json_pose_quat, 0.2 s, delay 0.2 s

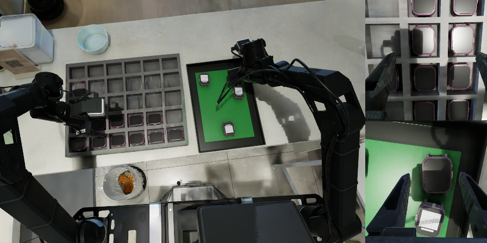R 504 -171 56, 49 9 -87, 20 -98 1, 55. L 328 302 113, 2 -51 -86, -100 -5 0, 88. Camera 134 56 799, 25 -1 -97, -6 -100 0
{"right": {"position": [0.504, -0.171, 0.056], "rotation": [0.021, -0.961, -0.100, -0.255], "gripper": 0.055}, "left": {"position": [0.328, 0.302, 0.113], "rotation": [0.181, 0.699, -0.666, 0.190], "gripper": 0.088}}

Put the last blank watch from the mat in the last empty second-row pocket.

{"right": {"position": [0.506, -0.171, 0.044], "rotation": [0.023, -0.961, -0.100, -0.258]}, "left": {"rotation": [0.181, 0.698, -0.666, 0.189], "gripper": 0.090}}
